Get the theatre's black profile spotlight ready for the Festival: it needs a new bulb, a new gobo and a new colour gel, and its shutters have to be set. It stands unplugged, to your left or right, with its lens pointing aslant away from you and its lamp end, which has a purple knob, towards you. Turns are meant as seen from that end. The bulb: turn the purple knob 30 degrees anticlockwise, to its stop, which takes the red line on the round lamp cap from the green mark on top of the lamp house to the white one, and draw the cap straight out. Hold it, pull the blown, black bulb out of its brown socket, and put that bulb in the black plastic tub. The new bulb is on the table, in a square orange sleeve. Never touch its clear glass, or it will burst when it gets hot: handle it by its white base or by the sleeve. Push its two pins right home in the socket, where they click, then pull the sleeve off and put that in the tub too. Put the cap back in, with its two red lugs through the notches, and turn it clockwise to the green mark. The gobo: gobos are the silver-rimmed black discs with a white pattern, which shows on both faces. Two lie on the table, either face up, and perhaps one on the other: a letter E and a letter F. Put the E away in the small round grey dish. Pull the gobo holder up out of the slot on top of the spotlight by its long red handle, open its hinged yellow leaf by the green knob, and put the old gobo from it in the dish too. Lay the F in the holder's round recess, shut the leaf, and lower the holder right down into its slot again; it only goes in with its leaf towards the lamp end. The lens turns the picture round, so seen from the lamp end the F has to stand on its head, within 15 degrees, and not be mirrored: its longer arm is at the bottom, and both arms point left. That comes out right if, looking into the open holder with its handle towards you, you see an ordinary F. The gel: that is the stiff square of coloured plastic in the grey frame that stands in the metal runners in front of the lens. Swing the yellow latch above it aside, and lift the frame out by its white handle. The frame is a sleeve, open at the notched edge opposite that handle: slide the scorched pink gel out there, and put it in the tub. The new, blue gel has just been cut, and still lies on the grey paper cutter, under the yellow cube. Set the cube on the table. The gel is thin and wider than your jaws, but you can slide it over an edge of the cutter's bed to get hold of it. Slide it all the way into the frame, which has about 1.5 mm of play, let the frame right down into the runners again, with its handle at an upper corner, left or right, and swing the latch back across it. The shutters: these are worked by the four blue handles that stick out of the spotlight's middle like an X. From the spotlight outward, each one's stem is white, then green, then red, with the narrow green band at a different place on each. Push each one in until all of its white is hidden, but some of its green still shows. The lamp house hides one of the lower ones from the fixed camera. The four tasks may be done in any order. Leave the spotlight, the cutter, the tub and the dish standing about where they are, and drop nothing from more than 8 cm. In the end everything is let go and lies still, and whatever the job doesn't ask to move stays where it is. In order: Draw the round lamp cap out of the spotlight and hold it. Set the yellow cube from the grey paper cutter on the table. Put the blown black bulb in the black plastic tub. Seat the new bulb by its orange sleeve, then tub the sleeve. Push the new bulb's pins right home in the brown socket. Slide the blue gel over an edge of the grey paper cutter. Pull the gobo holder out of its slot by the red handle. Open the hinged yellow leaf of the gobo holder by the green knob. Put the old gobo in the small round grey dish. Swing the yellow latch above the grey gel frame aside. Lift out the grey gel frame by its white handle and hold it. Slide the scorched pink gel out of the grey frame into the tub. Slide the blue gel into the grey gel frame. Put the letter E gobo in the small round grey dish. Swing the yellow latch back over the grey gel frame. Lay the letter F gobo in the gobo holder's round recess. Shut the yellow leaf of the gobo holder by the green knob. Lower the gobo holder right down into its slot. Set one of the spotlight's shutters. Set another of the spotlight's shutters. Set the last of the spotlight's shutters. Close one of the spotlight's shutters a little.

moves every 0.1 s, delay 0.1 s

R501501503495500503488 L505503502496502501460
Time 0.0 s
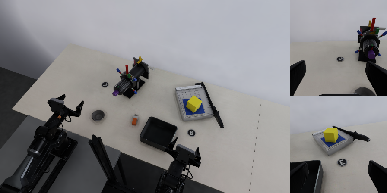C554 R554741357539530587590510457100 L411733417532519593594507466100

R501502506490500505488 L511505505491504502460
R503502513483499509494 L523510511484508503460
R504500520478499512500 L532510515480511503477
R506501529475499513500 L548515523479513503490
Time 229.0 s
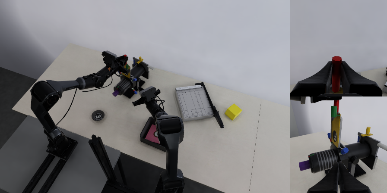C554 R496739438450514585586498551000 L479710469558513581581501442014

L502486503504499497490
L502486502504499497490
L501487502503499497490
L501489501502500498490
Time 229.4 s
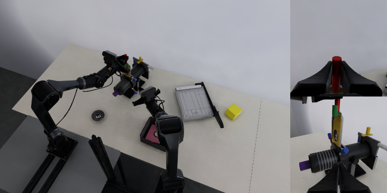C554 R496739438450514585586498551000 L479709470558510581581502442014

L500493500
L500497499
L499498499
hold
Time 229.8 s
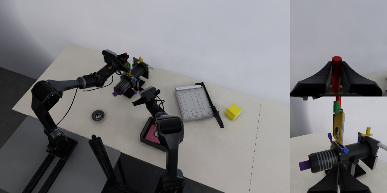C554 R496739438450514585586498551000 L479707470558509581582502442014

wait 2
L499501499501500499490
L500503498501500498490
L499504498502500497490
L500506497503501497490
L501506497502501498490
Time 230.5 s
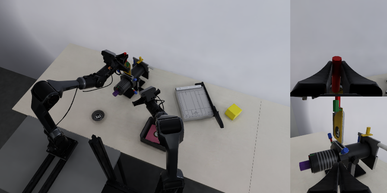C554 R496739438450514585586498551000 L479706470557506582582500443014

L502507498
L502507500
L502508500
L502508499
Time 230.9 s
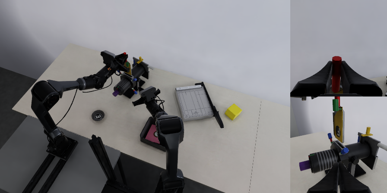C554 R496739438450514585586498551000 L478706470557503582582499443014

L502508499
L502507500
L502504500
L501502499
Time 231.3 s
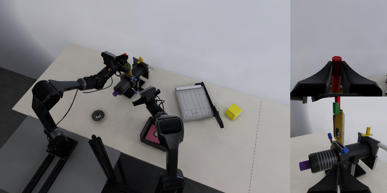C554 R496739438450514585586498551000 L479708470558504582582500442014

hold
hold
hold
hold
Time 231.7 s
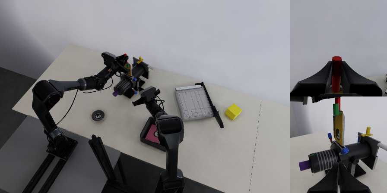C554 R496739438450514585586498551000 L479708469558504581581500442014

L500500501
L501500501
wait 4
L501500501
L501500502
hold
hold
L500497501
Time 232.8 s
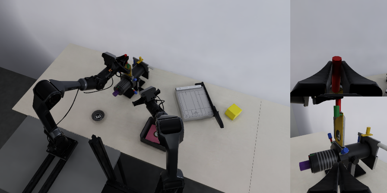C554 R496739438450514585586498551000 L479709470558505581581500442014

L500497501
L500498501
hold
hold
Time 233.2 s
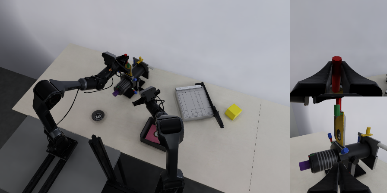C554 R496739438450514585586498551000 L479708470558504581581500442014

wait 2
L499501500
L499502500
L499503500
L499505500
L499508500
L499510499
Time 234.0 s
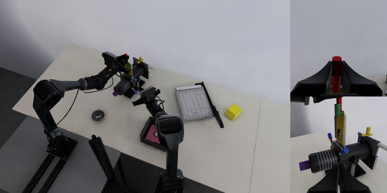C554 R496739438450514585586498551000 L480708470558503581581499442014

L499511499
L499512499
L499509499
L499508499
